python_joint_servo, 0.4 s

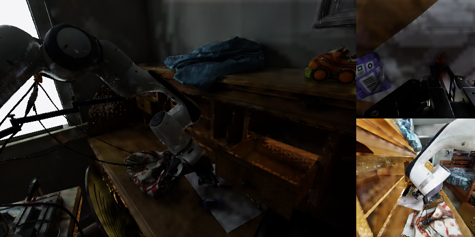R joints 41 53 -23 -98 132 192 -69, 647 66 20, 52 -22 -82, 54 83 13, 10. Camera 369 -393 521, 28 88 -39, 94 -33 -7
arm.servo_j([0.708, 0.926, -0.410, -1.705, 2.309, 3.352, -1.199])
arm.gripper.move(0.010)

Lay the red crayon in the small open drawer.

arm.servo_j([0.897, 0.875, -0.600, -1.886, 2.340, 3.204, -1.236])
arm.gripper.move(0.000)
